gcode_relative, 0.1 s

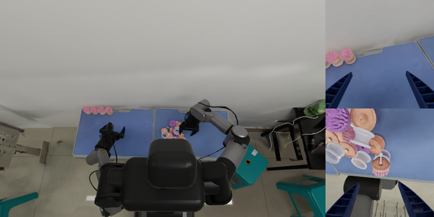R 291 -163 135, -32 20 -92, -9 -98 -18, 73. L 342 323 183, 80 -19 -56, -24 -97 -1, 102. Camera 19 -4 1364, 36 0 -93, -1 -100 -1

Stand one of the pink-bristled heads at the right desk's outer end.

T1 G91 G1 X-0.9 Y0.6 Z-14.6 A0.1 B1.2 C-0.1 S71.8
